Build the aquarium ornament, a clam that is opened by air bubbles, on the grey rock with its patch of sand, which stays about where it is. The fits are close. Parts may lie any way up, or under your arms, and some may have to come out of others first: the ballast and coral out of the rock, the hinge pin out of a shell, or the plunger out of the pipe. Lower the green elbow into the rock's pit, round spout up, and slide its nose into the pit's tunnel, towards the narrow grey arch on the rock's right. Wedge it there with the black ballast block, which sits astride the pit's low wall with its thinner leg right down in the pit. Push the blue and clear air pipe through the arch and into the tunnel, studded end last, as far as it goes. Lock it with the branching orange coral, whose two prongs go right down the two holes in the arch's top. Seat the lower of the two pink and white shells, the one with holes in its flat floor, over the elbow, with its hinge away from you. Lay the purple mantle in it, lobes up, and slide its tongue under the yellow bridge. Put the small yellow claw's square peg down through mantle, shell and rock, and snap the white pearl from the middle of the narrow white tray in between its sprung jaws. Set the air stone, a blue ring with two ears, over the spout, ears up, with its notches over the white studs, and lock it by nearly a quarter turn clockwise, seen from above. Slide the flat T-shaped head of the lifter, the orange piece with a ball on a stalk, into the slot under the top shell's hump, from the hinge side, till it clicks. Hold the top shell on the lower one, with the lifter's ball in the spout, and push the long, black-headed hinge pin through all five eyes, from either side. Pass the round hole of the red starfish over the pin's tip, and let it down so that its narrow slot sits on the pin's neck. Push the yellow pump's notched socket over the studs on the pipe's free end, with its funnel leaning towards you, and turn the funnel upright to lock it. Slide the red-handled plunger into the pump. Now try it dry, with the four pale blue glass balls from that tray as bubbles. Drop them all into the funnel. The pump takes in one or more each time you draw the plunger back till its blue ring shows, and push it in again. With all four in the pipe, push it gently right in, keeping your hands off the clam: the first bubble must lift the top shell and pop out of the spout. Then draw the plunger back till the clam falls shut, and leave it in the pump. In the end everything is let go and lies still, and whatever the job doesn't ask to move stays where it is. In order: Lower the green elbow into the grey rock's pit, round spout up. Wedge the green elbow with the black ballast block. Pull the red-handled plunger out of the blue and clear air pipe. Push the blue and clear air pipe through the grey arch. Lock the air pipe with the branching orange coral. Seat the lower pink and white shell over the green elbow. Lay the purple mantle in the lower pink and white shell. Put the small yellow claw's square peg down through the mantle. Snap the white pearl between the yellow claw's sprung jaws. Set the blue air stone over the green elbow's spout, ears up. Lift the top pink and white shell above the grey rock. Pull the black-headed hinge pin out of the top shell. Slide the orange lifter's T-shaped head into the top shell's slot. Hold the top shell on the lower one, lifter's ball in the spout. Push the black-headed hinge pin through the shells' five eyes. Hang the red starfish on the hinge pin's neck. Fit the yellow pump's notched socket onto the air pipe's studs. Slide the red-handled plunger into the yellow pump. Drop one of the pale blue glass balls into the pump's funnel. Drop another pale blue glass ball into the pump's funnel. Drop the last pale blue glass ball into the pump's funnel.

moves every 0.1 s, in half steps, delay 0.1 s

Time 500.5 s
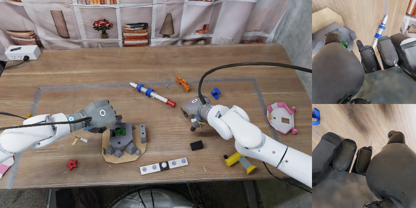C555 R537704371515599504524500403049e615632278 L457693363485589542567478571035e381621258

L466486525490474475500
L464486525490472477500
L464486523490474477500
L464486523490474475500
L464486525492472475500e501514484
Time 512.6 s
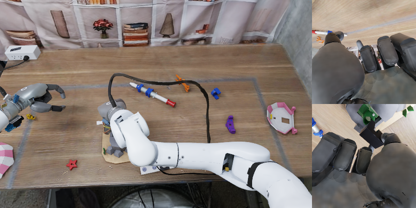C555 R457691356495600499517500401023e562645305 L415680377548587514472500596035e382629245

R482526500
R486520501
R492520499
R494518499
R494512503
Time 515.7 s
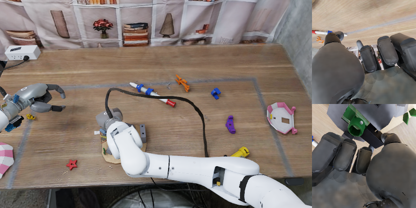C555 R453704357495600502516502401023e557651297 L415680377548587514472500596035e382629245

R500516496
R500516496
R500516498
R500514496
R500508496
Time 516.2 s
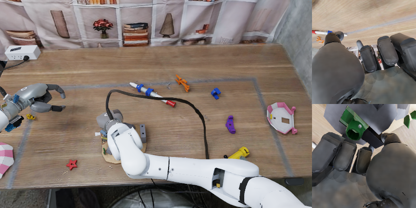C555 R453707357495600501516502401023e556652296 L415680377548587514472500596035e382629245

R500504496
R500504498
R500504498
R500504498
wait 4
R500502498500500500520
R500502498500500500520
R500502498500500500513
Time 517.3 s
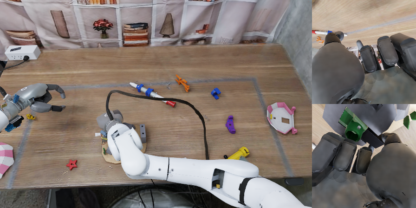C555 R453708357494600501515502401036e556652296 L415680377548587514472500596035e382629245

hold
hold
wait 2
R502486500
R502472500
R507450509
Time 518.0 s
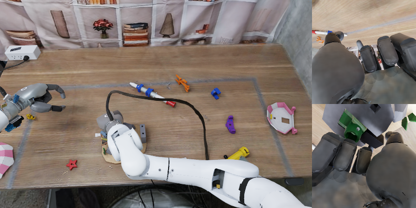C555 R453707356495600501515501401037e557652297 L415680377548587514472500596035e382629245

R513440513502502502500
R532432531499508508500
R547428542499510512500
R556440551499512514500
R552452547499512514500
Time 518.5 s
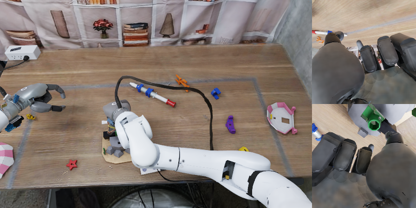C555 R461694361490599500510501401037e564648300 L415680377548587514472500596035e382629245

R551464542499512514500
R552472545499514514500
R556478547499516514500
R558482545501516514500
R558488545501516514500
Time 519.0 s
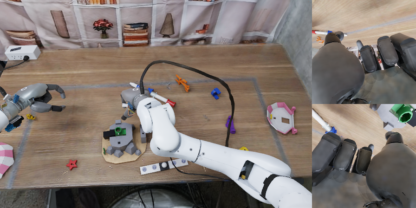C555 R474687372478598500498500400037e574649298 L415680377548587514472500596035e382629245

R558494545501516514500
R560498547501518512500
R560504547501520512500
R560512547503520512500
R562518545503520512500
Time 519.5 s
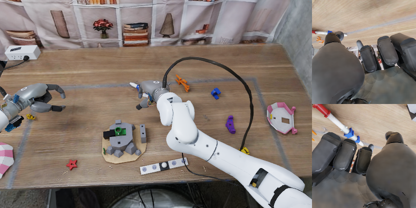C555 R489687385466594506482500402037e580652291 L415680377548587514472500596035e382629245

R563524543501520512500
R561528543501520510500
R559530541503520510500
R555536539503520510500
R555542537503522508500
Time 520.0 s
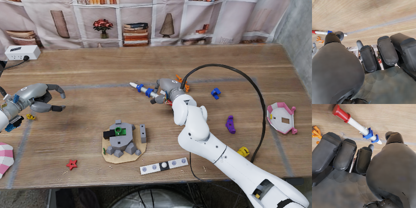C555 R501693394460590514467500406037e581656284 L415680377548587514472500596035e382629245

R549540534503520508500
R532528521501512506500
R527526516500508502500
R523522518502508502500
R521524516502508504500
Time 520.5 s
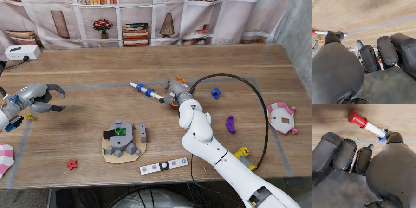C555 R511701401457588522455500411037e578659279 L415680377548587514472500596035e382629245

R517522511500506504500
R515516509500506502500
R513510509
R509510507502504502500
R509510507
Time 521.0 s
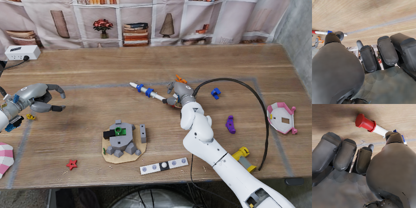C555 R514705403457587524451500413037e577660278 L415680377548587514472500596035e382629245

R509512507500504502500
R509510509
R506504504
hold
R502496502
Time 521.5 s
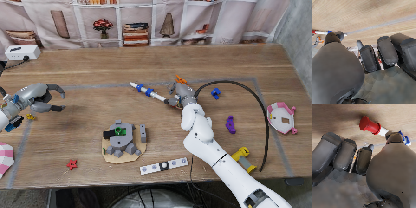C555 R515708404456586525450499414037e576660278 L415680377548587514472500596035e382629245

hold
hold
hold
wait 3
R492514503
R485524507
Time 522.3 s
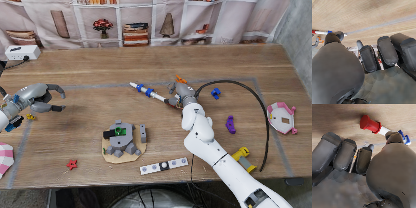C555 R515707404456586525450500414037e576660278 L415680377548587514472500596035e382629245

R486524505500500498500
R490520505
R490516505
R490514505
R492510503
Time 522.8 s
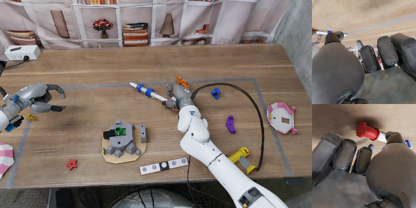C555 R513712405457587525449500414037e573661279 L415680377548587514472500596035e382629245

R494510503
R494512505
R492512505
R494508503
R494504501500500500470
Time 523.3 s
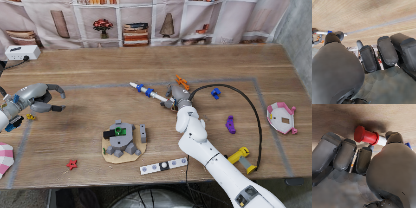C555 R512715406457587526449500414037e571660280 L415680377548587514472500596035e382629245

R496502500500500500470
R496500500500500500490
hold
hold
hold
R498500502500500500504
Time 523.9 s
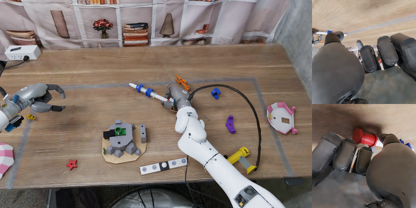C555 R511715406457587525449500414015e570661280 L415680377548587514472500596035e382629245

R500500502
hold
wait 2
R500488500
R500478500
R500468502
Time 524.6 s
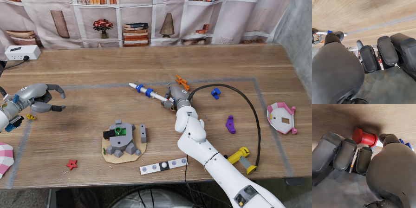C555 R511715406457587525449500414015e570660280 L415680377548587514472500596035e382629245

R500462502
R500456502
R500454502
R500468504
R500484504
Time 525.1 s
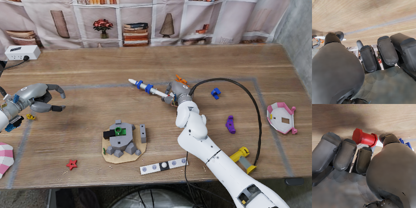C555 R511706406457587525449500414015e574660280 L415680377548587514472500596035e382629245

hold
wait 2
R512482477500486500500
R522468454500474500500
R521474466502482500500
R515470463502478502500
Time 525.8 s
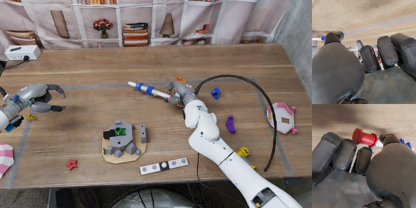C555 R515702401455587521459501409015e583658277 L415680377548587514472500596035e382629245

R516466449498470502500
R527474468500482500500
R519468467502480502500
R518466449500470502500
R525474468500480500500
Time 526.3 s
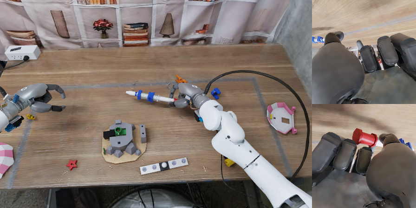C555 R517696390450586509479499402015e596653273 L415680377548587514472500596035e382629245

R523470470500480500500
R520466450498472500500
R523472468500482500500
R523470470502480500500
R522468452500472502500
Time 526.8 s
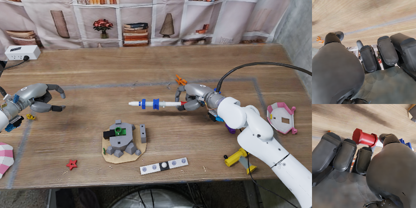C555 R522689381450586499499498400015e607646269 L415680377548587514472500596035e382629245

R527476470500482500500
R517490493 L530498499500502504500
L560496499499502510500
L583492495499506512500
L561494495497504506500
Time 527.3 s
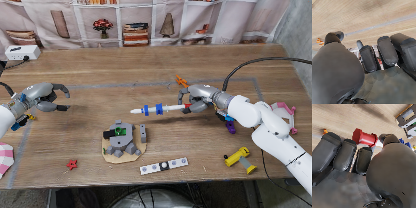C555 R525685376450586493510498400015e612641267 L421680377544589513472499596035e382629245

L558494497497504506500
L566494498497504510500
L587490495499506510500
L562492497499504506500
L562494497499504506500
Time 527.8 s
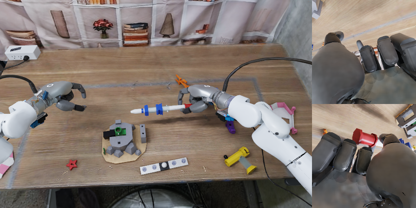C555 R525685376450586493510498400015e612641267 L436678376537592510475499597035e383631247

L566494498497504510500
L587490495497506510500
L562490497499504506500
L562492497499504506500
L566496498497504510500
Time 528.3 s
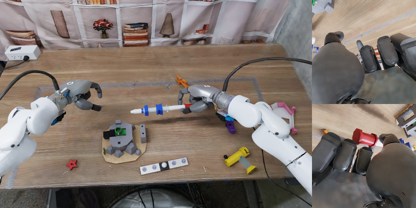C555 R525685376450586493510498400015e612641267 L451678376529595508477499597035e387635254

L587490495497506508500
L562492497499504506500
L560492497499504506500
L567494496497504510500
L587492493497506508500
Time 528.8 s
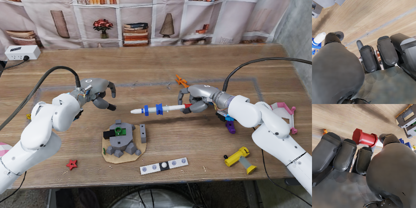C555 R525685376450586493510498400015e612641267 L465676376522597506479499598035e392639262

L565494495499504506500
L561494495497504506500
L566494498497504510500
L583492497497506510500
L558498497497504506500
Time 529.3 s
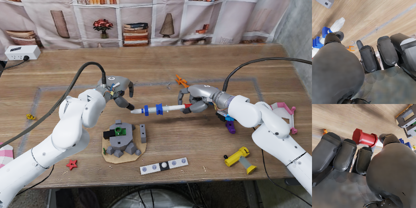C555 R525685376450586493510498400015e612641267 L481675375515599504482499598035e401642274

L556498497499504506500
L560500499497502510500
L577496494497504510500
L556498497497504508500
L544500498497504508500
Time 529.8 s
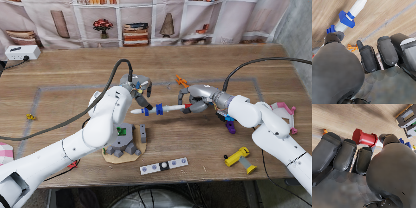C555 R525685376450586493510498400015e612641267 L498673374507600502485499599035e414643286

L536500501499502508500
L538498499
L530500497498502504500
L524500498e518482526
L520498502500500504500e512480525
